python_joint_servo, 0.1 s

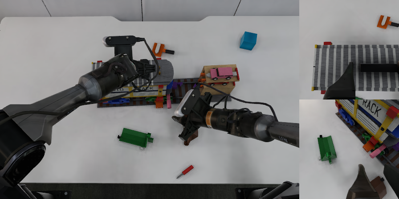R joints 28 94 -29 -57 -19 32, 265 -91 116, 38 56 -74, 83 -55 0, 39. L joints -42 108 -78 31 45 -63, 385 70 187, 50 3 -86, 5 -100 0, 77. Camera 11 5 845, 38 0 -92, -2 -100 -1
right.servo_j([0.484, 1.636, -0.498, -1.001, -0.339, 0.567])
right.gripper.move(0.039)
left.servo_j([-0.735, 1.890, -1.361, 0.537, 0.785, -1.098])
left.gripper.move(0.077)

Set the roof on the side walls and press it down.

right.servo_j([0.555, 1.822, -0.530, -1.170, -0.489, 0.636])
left.servo_j([-0.757, 1.874, -1.356, 0.534, 0.791, -1.098])
left.gripper.move(0.078)
